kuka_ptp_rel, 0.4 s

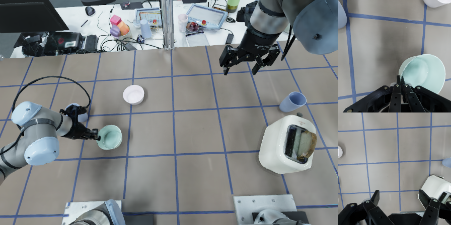R joints 91 -89 84 -87 -90 4, 502 -224 374, 0 2 -100, -4 -100 -2, 87. L joints -62 -87 -133 -57 76 30, 391 359 91, 0 -27 -96, 1 -96 27, 3. Camera 180 -6 799, 42 3 -91, -4 -100 -5

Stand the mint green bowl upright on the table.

L: PTP_REL {A1 -10.83, A2 -6.44, A3 5.71, A4 3.68, A5 0.00, A6 -11.24}
L: GRIP(0.2)
